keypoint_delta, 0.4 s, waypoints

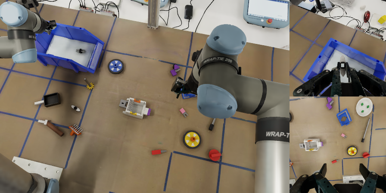R 162 647 197, -4 99 -13, 96 0 -29, 87. L -465 761 584, -13 87 48, 96 0 26, 18. Camera 972, 0 95 31, 100 0 0

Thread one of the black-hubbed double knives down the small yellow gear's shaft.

L573514425494501495527501508
